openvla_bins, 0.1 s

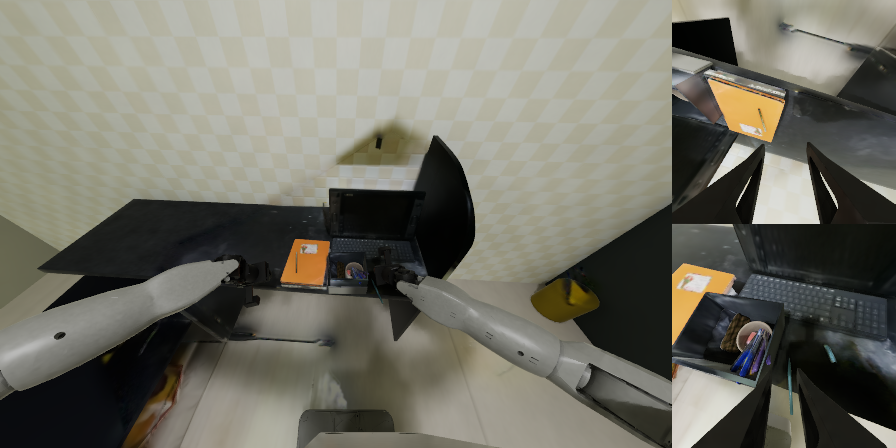R 180 195 794, -20 6 98, 97 -13 20, 29. L -277 202 722, 13 37 92, -97 23 4, 49. Base. Camera 844, 0 -72 -70

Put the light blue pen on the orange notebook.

132 135 130 131 128 127 86 128 128 128 128 128 128 142 128 128 128
